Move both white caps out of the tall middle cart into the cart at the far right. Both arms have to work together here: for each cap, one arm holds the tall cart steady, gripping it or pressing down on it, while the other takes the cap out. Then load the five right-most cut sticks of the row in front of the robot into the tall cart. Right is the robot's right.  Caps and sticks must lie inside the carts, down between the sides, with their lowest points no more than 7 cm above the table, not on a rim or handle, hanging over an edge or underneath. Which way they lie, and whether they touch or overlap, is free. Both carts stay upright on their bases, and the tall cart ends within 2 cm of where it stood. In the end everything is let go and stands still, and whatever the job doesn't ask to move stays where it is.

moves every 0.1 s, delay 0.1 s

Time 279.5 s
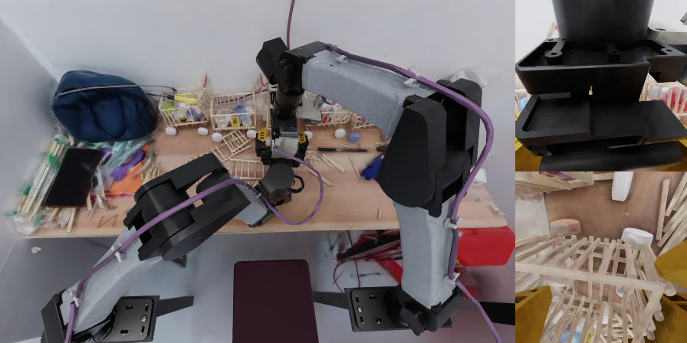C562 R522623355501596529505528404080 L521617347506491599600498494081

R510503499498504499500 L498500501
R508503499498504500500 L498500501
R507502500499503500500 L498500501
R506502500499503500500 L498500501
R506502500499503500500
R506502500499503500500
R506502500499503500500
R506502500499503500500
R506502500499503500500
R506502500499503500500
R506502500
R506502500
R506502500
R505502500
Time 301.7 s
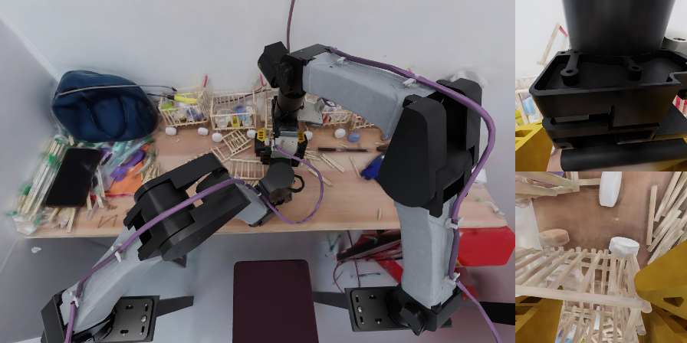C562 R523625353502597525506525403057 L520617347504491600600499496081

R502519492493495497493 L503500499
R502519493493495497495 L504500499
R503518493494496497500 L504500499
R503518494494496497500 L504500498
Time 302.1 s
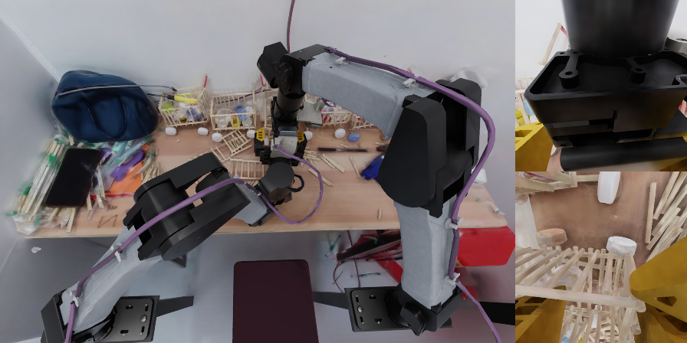C562 R522625352502597525506525403052 L520617347503491600600499497081

R503518494494496497500 L505500498
R503518494494496497500 L504500498
R503518494494496497500 L505500498
R503518494494496497500 L504500498
R503516494494496497500 L504500498
R503515494495496497500 L504500498
R503516494494496497500 L504500498
R503516494495496497500 L505500498
R503516494494496497500 L505500498
R503516494494496497500 L504500498
R503516494495496497500 L504500498
R503516494494496497500 L505500498
R503516494494496497500 L504500498
R503516494494496497500 L504500498
R503516494495496497500 L504500498
R503515494495496497500 L505500498
R503516494494496497500 L504500498
R503516494494496497500 L504500498
R503516494494496497500 L504500498
R501501497498498499500 L502500499500501499500
R499486500502499501500 L500500499500500500500
R499483500503500502500
R499475500504500503500
R499466499505500503500
R499461499505499502500
R499457499505499501500
R499452499505500501507
R499450499504500501507 L500503499
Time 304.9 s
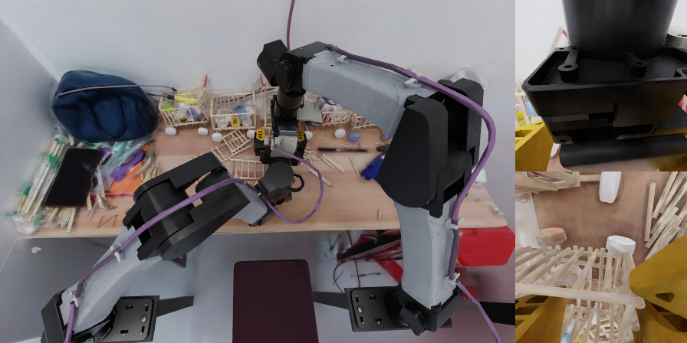C562 R522622352502597525507525404054 L520616347502490599600498497081

R499454499503500501512 L502505499
R498460498502500502508 L505502500
R498472497 L507501499500503500500
R498485489496500501500 L508496501501503498505
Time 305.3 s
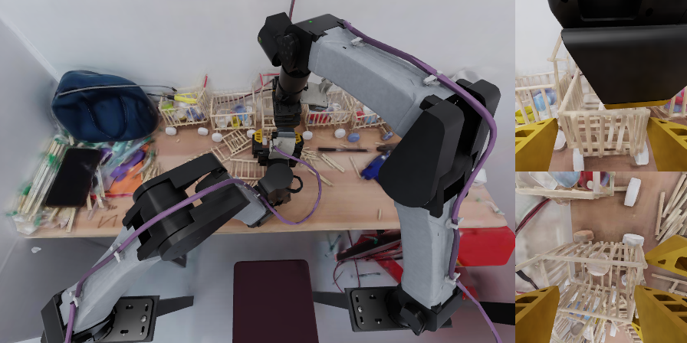C562 R522607359501593537506537407065 L519620346501494600600504499077

R496499477490499500500 L506490504503503495500
R493505472488497500500 L505488506504503494505
R494514469485497499500 L505487506504503493505
R495519467484497498500 L504487506504503493500
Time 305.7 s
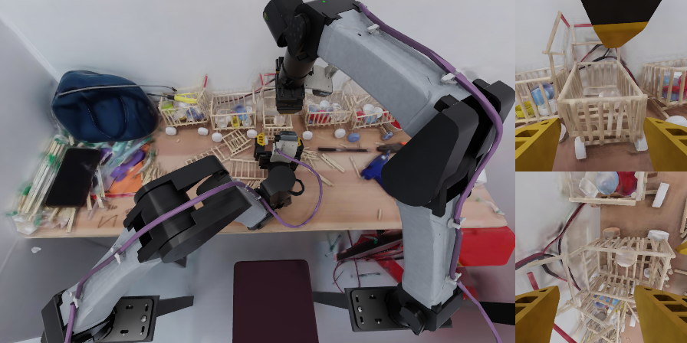C562 R522602362500591542504542409065 L519620345501495600600505499071

R495522467483497498500 L504487506504503493505
R495525468483497498500 L504486506504503493500
R494527468482497499500 L505486506504503493505
R494529468482497499500 L505485506505503492505
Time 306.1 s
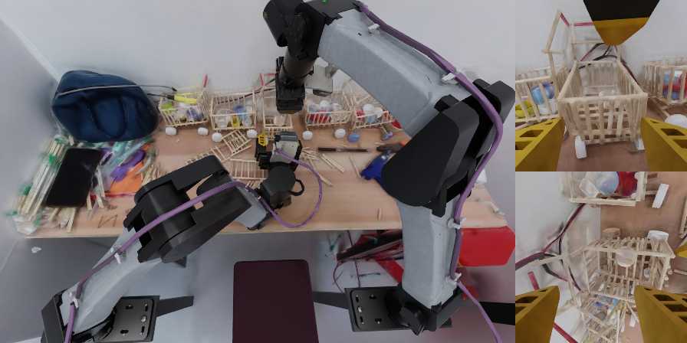C562 R523602362500591542504542409065 L519621345501495600600506499064

R494529468482497499500 L505485506505503492500
R494530468482497499500 L505485506505503492505
R495530467482497498500 L505485506505503492500
R495530467482497498500 L505485506505503492505
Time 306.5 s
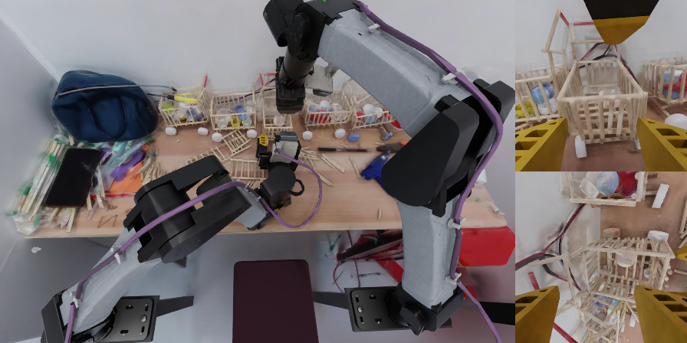C562 R523602362500591542504542409065 L519621345501495600600506499058

R495530466481497498500 L505485506505503492505
R495530466481497498500 L505485505505503492500
R495530467481497498500 L506486504505503493505
R494530467482498499500 L506488504504503494500
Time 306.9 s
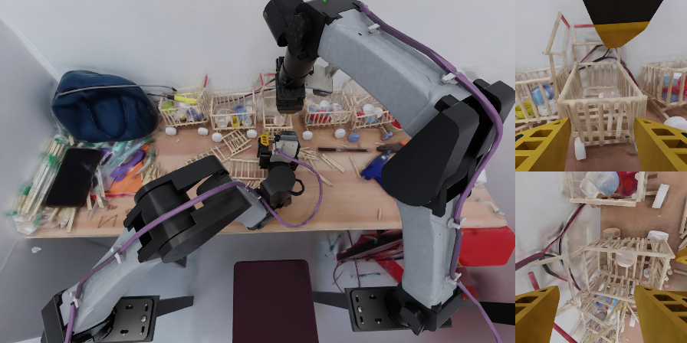C562 R523602362500591542504542409065 L519620345501494600600504499052

R494529468482498499500 L505490503503503495505
R494530468482498499500 L505492503503503496505
R495530467481498498500 L505492503503503496500
R494530467481498498500 L505492503503503496505
